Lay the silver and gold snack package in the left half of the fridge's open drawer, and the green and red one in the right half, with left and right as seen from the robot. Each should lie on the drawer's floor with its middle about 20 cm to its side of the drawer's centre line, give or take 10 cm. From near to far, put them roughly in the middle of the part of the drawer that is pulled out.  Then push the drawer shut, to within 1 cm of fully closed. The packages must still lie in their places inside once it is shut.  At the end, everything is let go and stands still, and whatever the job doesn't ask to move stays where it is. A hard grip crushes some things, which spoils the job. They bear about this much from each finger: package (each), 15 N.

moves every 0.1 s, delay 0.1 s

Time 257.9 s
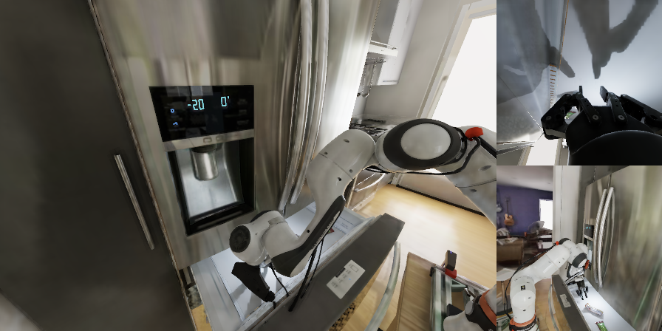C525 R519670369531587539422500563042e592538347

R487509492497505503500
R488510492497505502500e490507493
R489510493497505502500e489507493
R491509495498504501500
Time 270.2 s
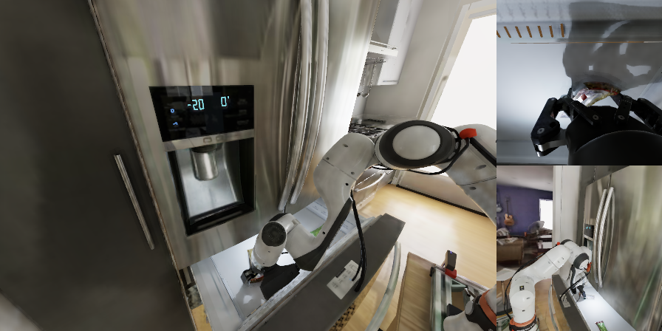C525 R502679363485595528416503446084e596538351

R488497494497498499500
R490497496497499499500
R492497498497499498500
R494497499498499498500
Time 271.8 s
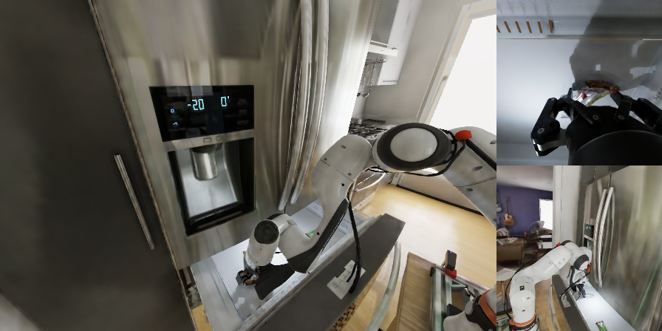C525 R498678362486596525417502445084e595540351

R502500499
R502500499
R502500499
hold
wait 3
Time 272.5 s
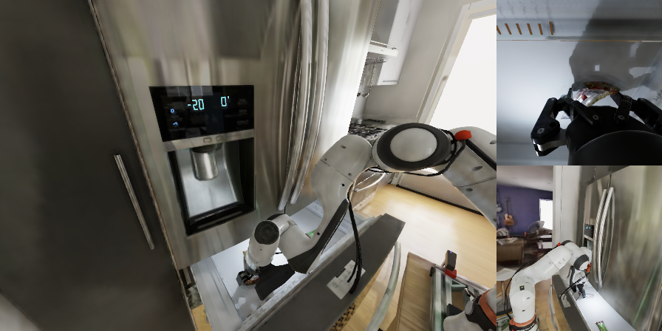C525 R499679362486596525417502445084e595540351

hold
R500492502500507501500
R501486503500513501500
R501480505501519501500
R501475507502522502500
R501471510503523502500
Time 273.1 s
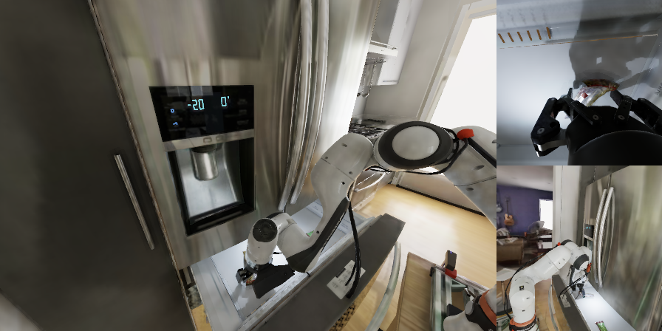C525 R499676362489596525411501454084e596539351

R501470512503524503500
R502470515503524503500
R502470516504524503500
R501478512503517502460
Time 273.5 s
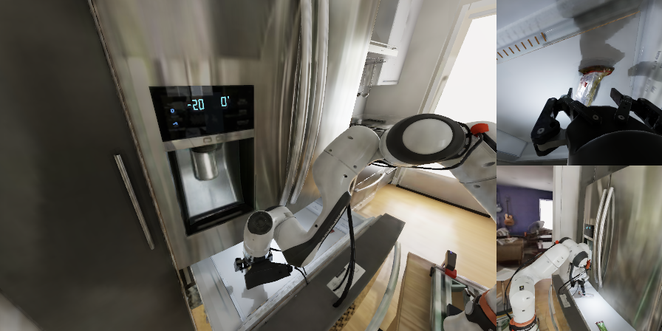C525 R499669366492596528403500474084e597535349

R500485507503511501460
R500492503502507501460
R499495501502505501460
R499496500501504501469
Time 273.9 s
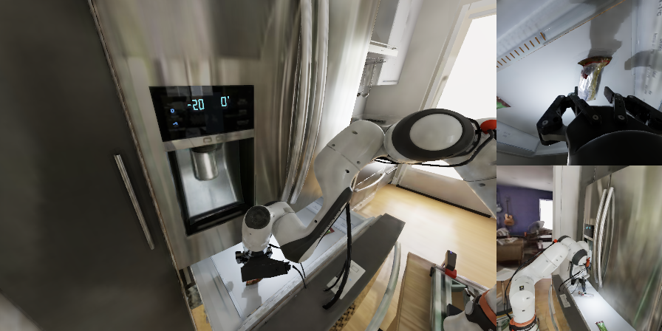C525 R500665368494595530401499484051e597532348

R499496500501503500479
R499496500501502500488
R499496501
R499497501
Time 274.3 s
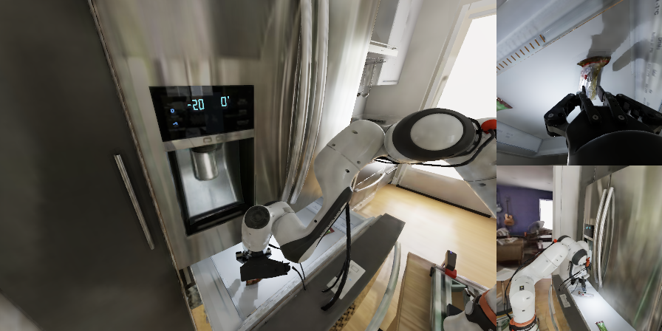C525 R500665368495595530401499486029e597532348

R500499502
R500501502
R501501502
hold
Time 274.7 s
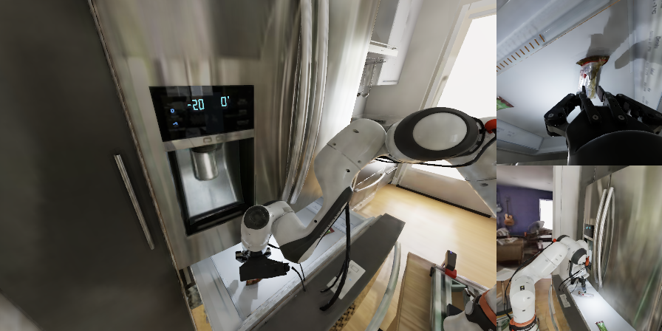C525 R500664368495595531401499487029e597531347

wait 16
R499505501
R499509503
R500511504
R499514504
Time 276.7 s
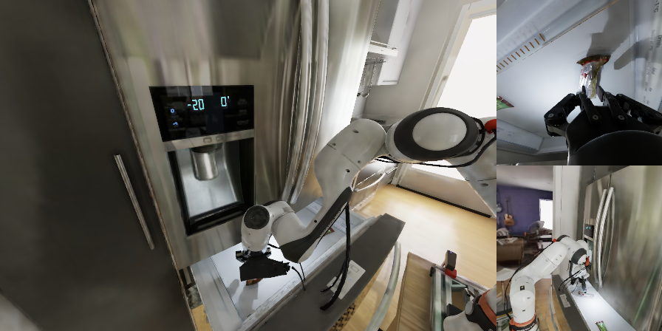C525 R500664368495595531401499487029e597532347

R499516503
R498517502
R496517502
R495518503
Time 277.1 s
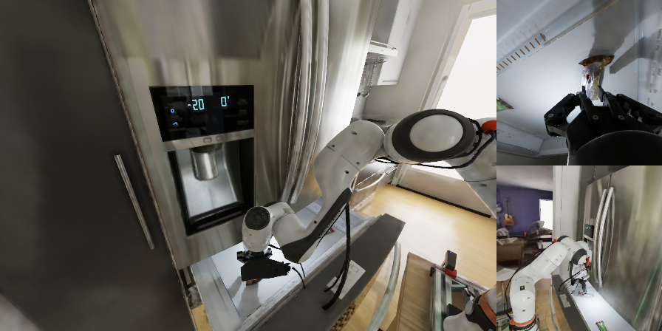C525 R501667369496595530401500487029e597533347

R494516503
R494513504
R494510504
R494508504
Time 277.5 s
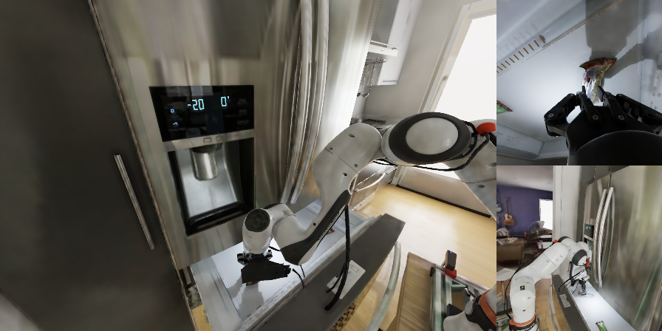C525 R501669368496595530401500487029e596534348

R494508504
R494508504
R495508503
R496506502
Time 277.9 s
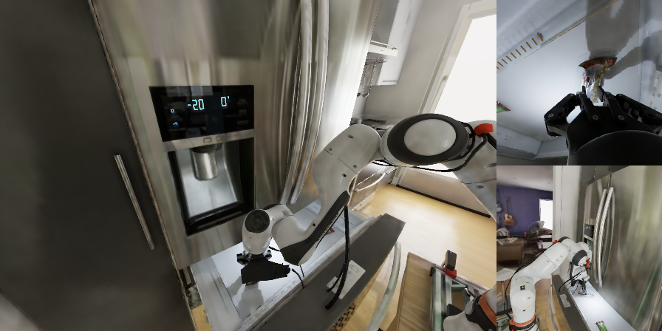C525 R500670369495595531401500485029e595535348

R498504501
R499503500
hold
hold
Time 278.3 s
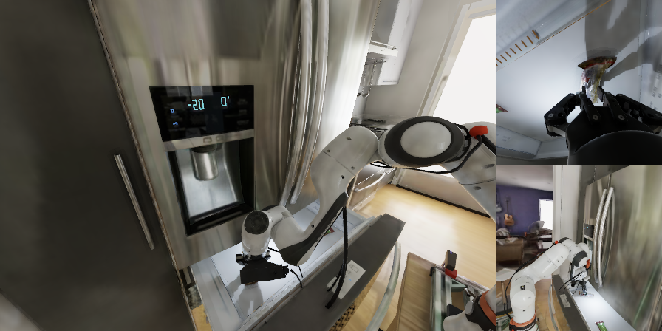C525 R499670369495595531401499486029e595536348

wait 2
R502503496
R503504493498499500500
R505504488496499499500
R507505483494498499500
R509505478492498498500
R510505474490498498500
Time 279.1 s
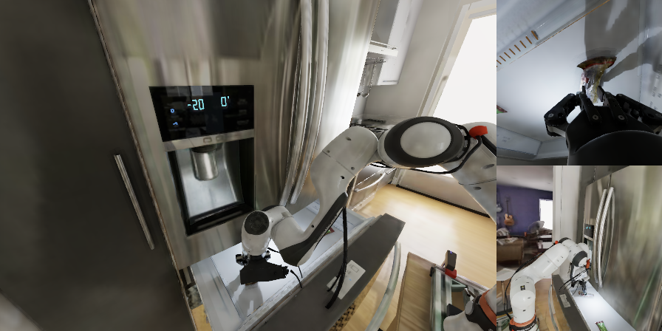C525 R499671369494595531401499486029e595536348

R512505472489497498500
R512505475490497498500
R514505476491497497500
R514505477491497497500
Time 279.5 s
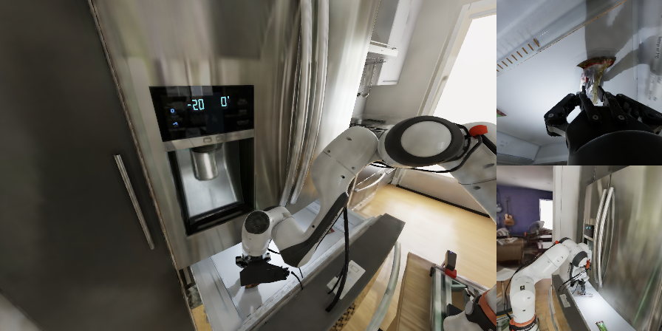C525 R499671366494596528401498486029e595536349

R515505475490497497500
R515505475490497497500
R515505476491497497500
R515505479492498497500
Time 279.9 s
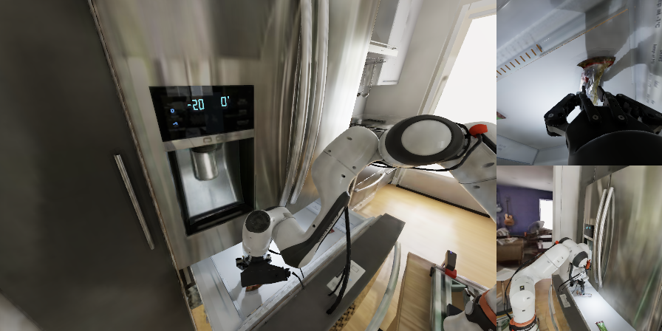C525 R499671364494597525401497485029e596536349

R514505482493498497500
R514505483493498497500
R513504484493498497500
R513504484493498497500
R513504484494498497500
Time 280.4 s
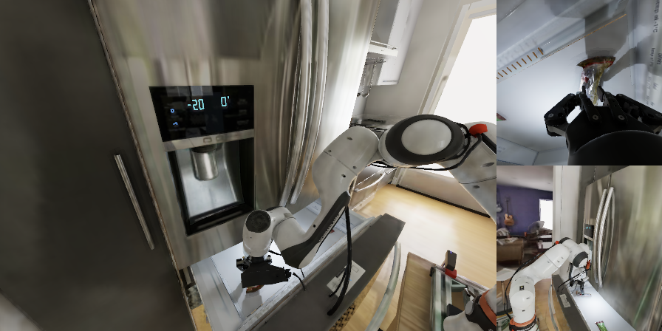C525 R500671363494597523401497485029e596536349

R513504485494498497500
R513504485494498497500
R513498485494498497500
R513492484494498497500
R517473482496498499500
R521455481499498501500
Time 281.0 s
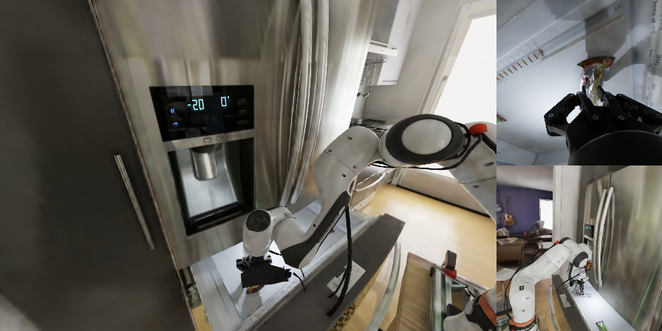C525 R500671362494597522401497485029e597534349

R533439479506499507500
R544428478512500512500
R544441484512501509500
R554443482515501510500
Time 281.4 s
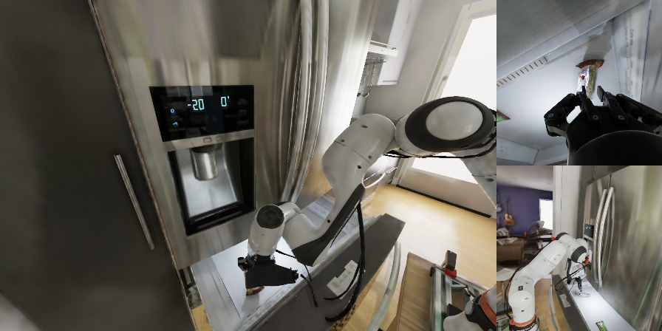C525 R501659356484596524402488484029e602525345

R558443482517502512500
R564442475518501513500
R556454482514501508500
R559452479514501507500
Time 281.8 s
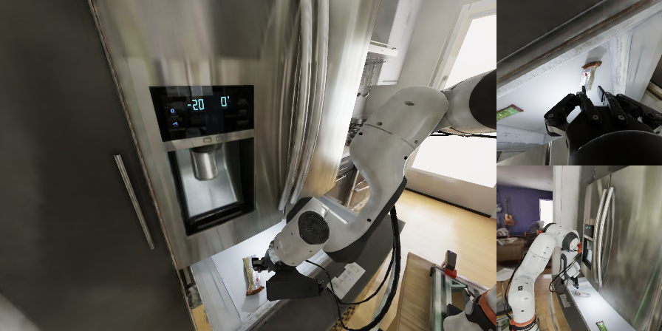C525 R511647348472589535404477482029e611510332

R554457477511500504471
R552461472509498502471
R552465471508497500475
R544473479507499499484
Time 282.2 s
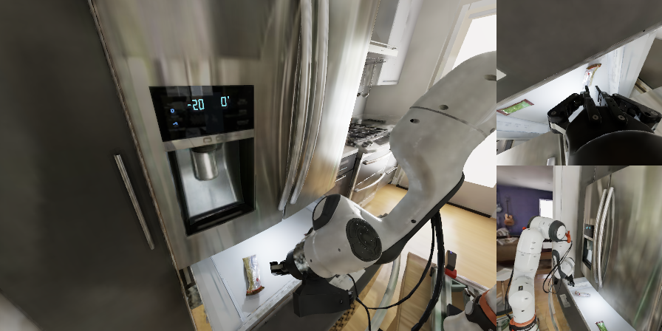C525 R522638339466586539406473478011e620500316

R543477478505498496494
R543481475503497493500
R544483471501494490500
R539486479502495492500
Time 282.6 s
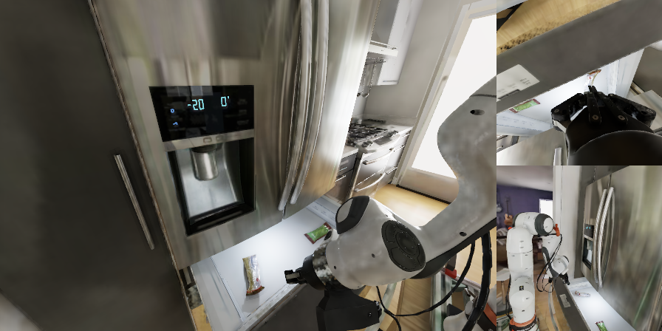C525 R529633329467587537406475476000e628496302

R540488479501493491500
R542491478500492490500
R544493472497491488500
R538494481499493490500
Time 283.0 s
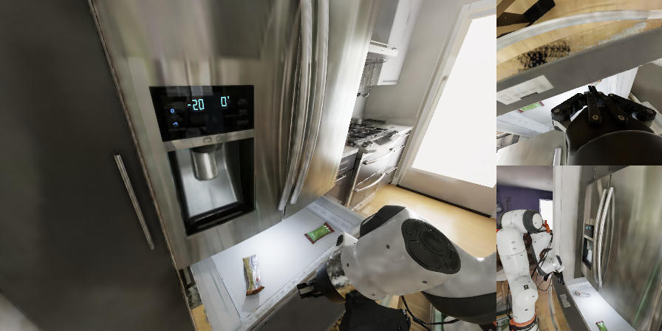C525 R537630317473592529406482470000e637494292

R539497480498492489500
R541501478497492488500
R543504475495491487500
R540513477495492488500
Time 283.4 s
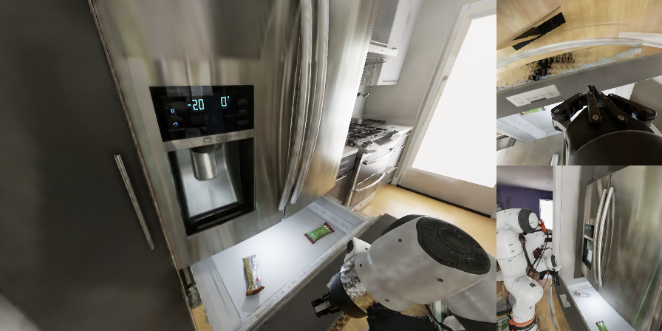C525 R543630309478595523407487465000e644494290

R536519482496493490500
R532523488497494491500
R527519494498496492500
R520520499499497494500
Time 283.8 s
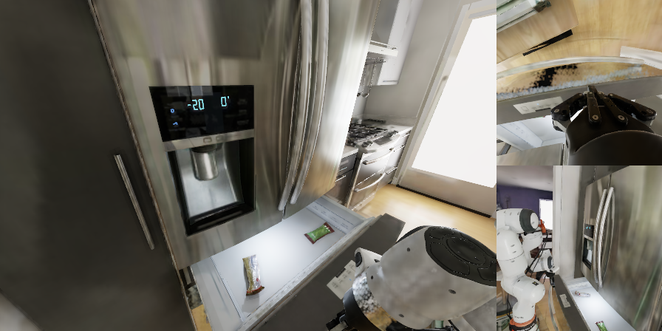C525 R549634302483597518409492459000e645494291

R514519502499498496500
R512520504500499497500
R511519506501499497500
R511517507
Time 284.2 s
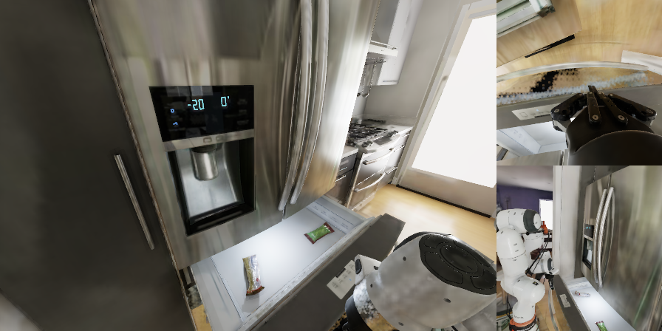C525 R551639301486598516410494457000e641494293

R510516506
R509514506
R508513506
R508511506
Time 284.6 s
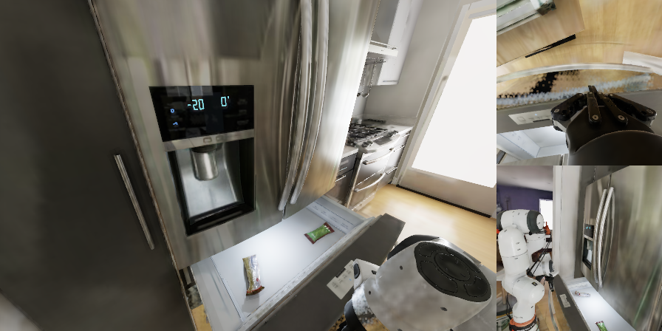C525 R551643301486598516410494457000e636494294

R507508506
R506505505
R506503505
R506502505
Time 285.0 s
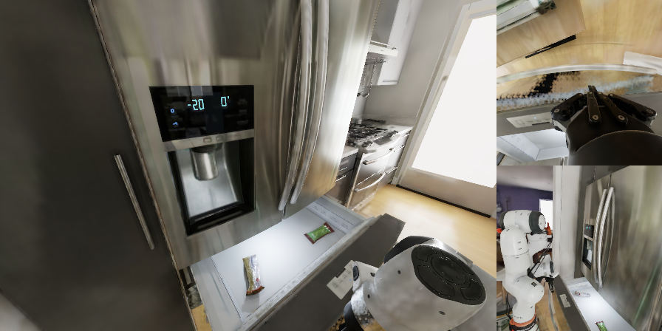C525 R552644301486598516410494457000e634494294

R507502506
R507501506
R507501505
R506501503
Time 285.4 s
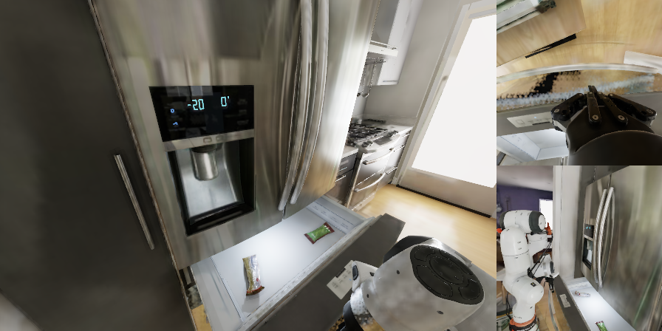C525 R552645302487598516410495458000e634495294

R505500502
R504500501
R502499502
R501498502
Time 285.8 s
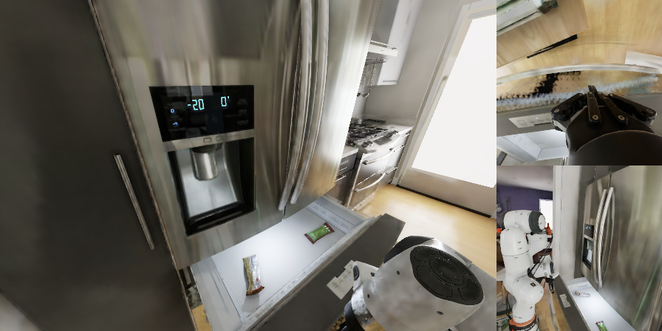C525 R553645302488598516410496458000e634495294

R501498501
R500498501
R500498501
R500498501
hold
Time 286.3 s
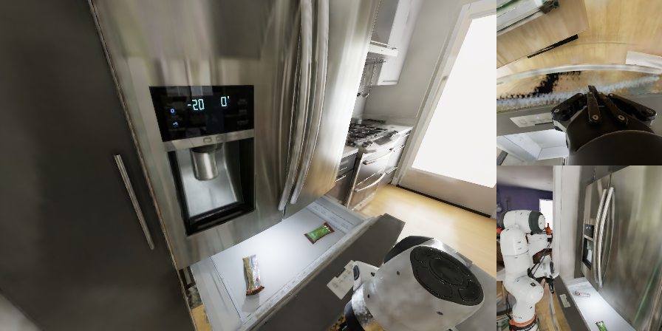C525 R553645302488598517409496458000e634494294

hold
hold
hold
hold
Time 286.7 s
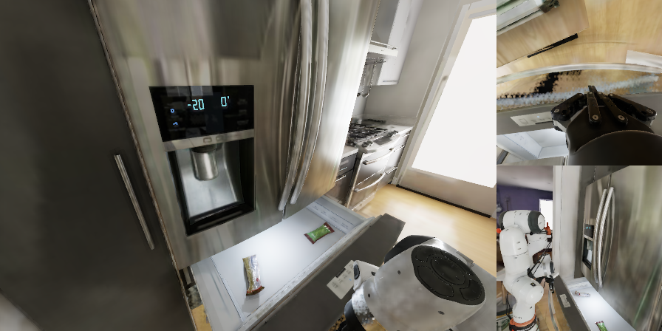C525 R553645303488598517409496458000e635494294

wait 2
R494499507501499501500
R489499515
R483499523503500502500
R478499527503500503500
R500500500500500500500
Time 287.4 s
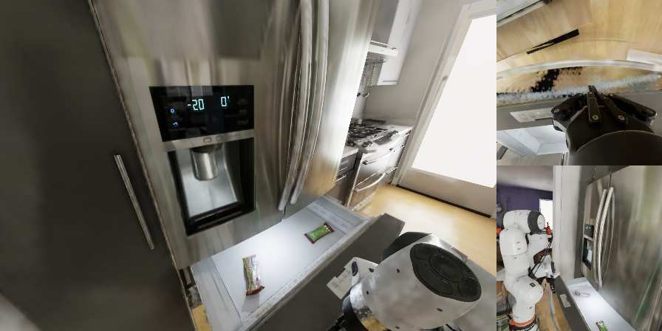C525 R553645305487597520411497455000e635494294

R500500500500500500500
hold
hold
hold
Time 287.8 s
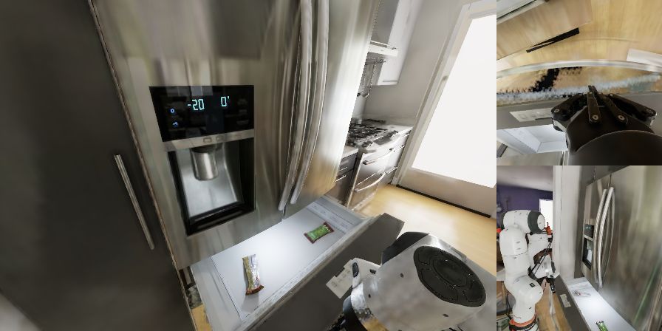C525 R553645305486597520411497455000e634494294

hold
hold
hold
hold
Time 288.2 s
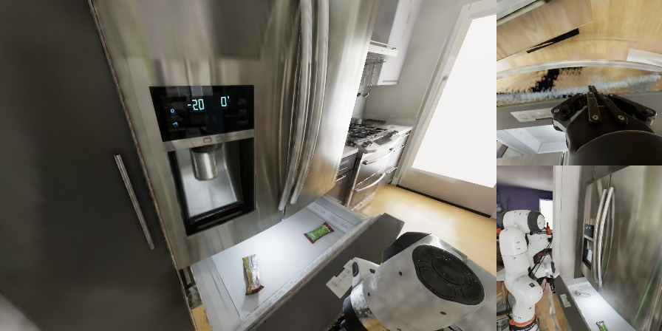C525 R553644306487597520410497456000e635494294

hold
hold
hold
R498500502
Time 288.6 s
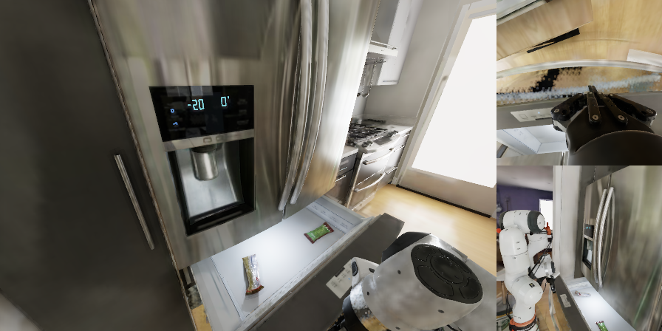C525 R553644306487597520411497455000e635494294

R496500504
R495500507501500501500
R493500508
R490499512
R487499516502500502500
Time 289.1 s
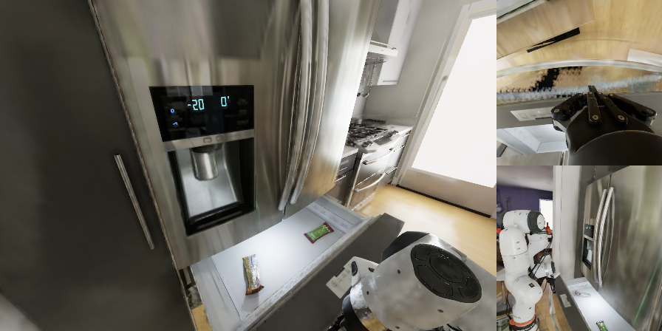C525 R553645306487597520411497455000e634494294

R483499522503500502500
R479498528503501503500
R473498535503502503500
R469497541503503504500
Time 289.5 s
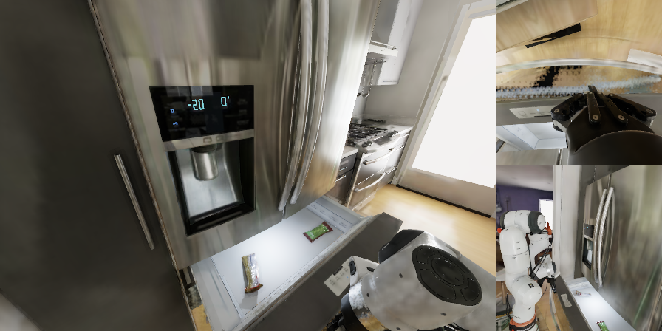C525 R552645308486596522413498451000e633495295

R464497548504503505500
R460496553505503505500
R465497545504503504500
R463496548504503504500
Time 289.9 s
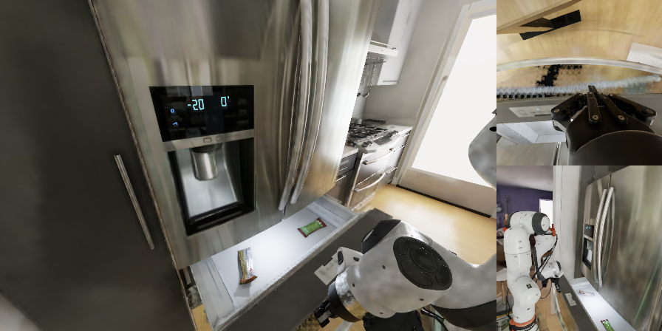C525 R545644318483595526413498451000e628496300

R461496550505503505500
R464496547505503505500
R461495551506502505500
R458495555507502505500
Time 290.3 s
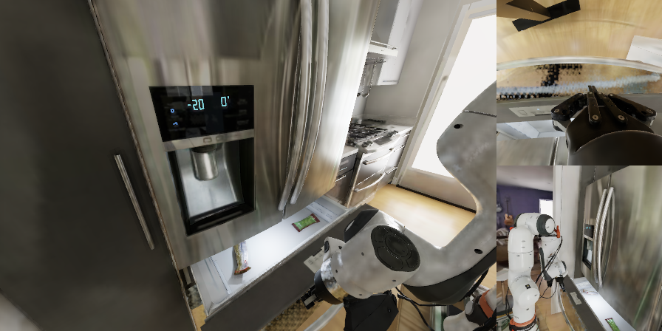C525 R540644325481594528413497450000e625497305

R460495551507502505500
R458495554507502505500
R456495557507502505500
R459495552507502505500
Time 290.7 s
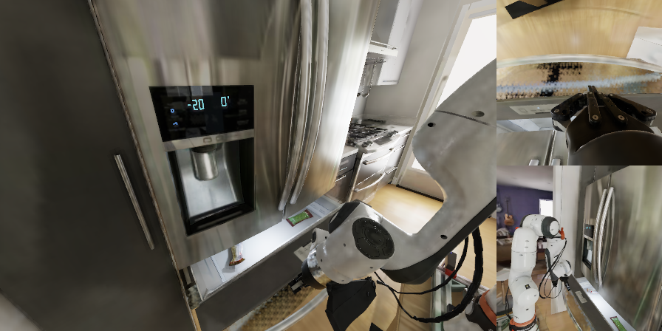C525 R533643336478592533414498450000e620499311

R458495554507502506500
R456496556507501506500
R460497551507501506500
R458497554507501506500
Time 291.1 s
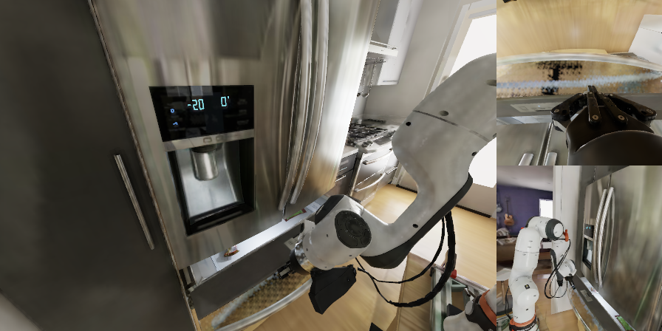C525 R526643347476589537414498449000e617501316

R457497556507501506500
R460497551507501505500
R458497554507501506500
R457497556508501506500
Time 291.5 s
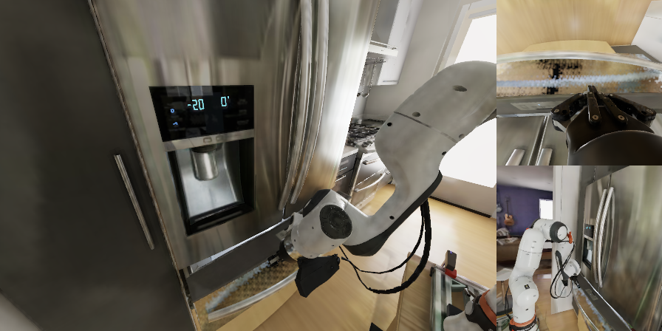C525 R520642355473587541414498448000e613503320

R462498548507501505500
R463499548506501505500
R464499546506501505500
R470501538505500505500
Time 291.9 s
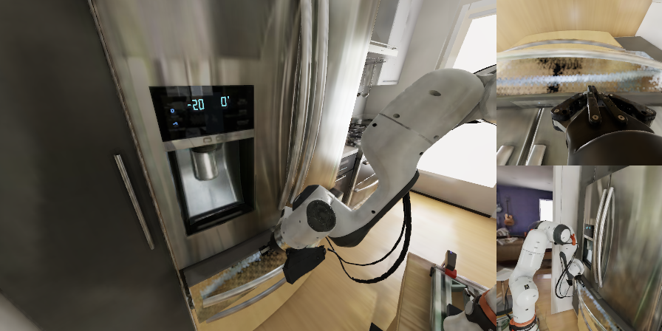C525 R513641365471585545414498448000e610506324

R472501536505500504500
R473501534505501504500
R477502529504501504500
R477501529504500504500
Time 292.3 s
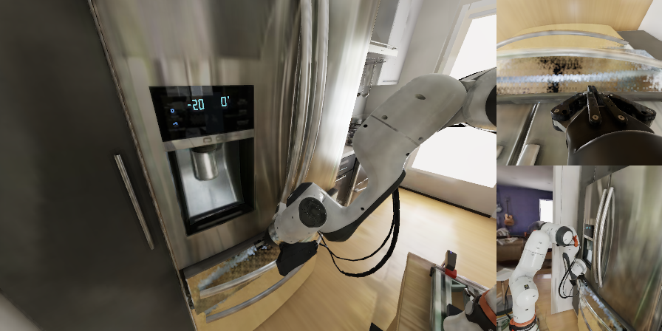C525 R509641371470583547415498448000e608509326

R477502528504500504500
R478502528504500504500e484514508
R479502525504501504500e485513507
R480502525504501504500
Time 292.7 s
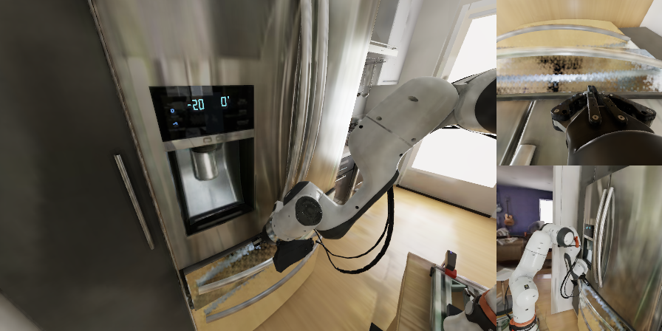C525 R507640374469582548415498448000e607510328

R480502524504500503500
R480502524504500503500
R480502524504500503500
R480502524504500503500
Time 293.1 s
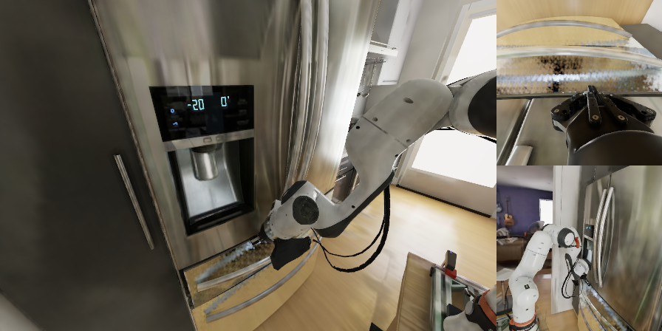C525 R506640376469581549415498448000e606510328

R480501524504500503500
R480501524504500503500
R480501524504500503500
R480501524504500503500
R480501524504500503500
R480501524504500503500
R480501524504500503500
R480501524504500503500
R487497513503500503500
R494492503502500502500
R501488492501500501540
R509484482500500500540
R510487483499500500540
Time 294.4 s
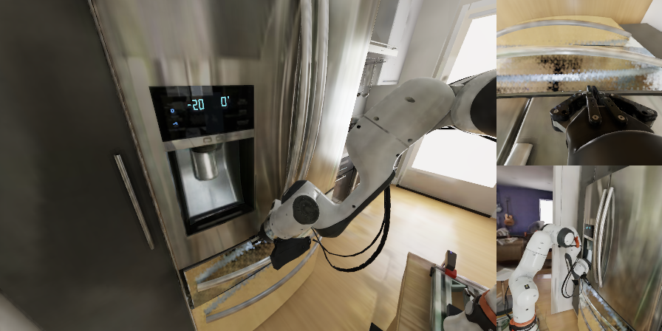C525 R505639375468581549415498448008e607510327

R517490477499500499540
R520494475498499498540
R521497474498499497540
R517499480498499497540
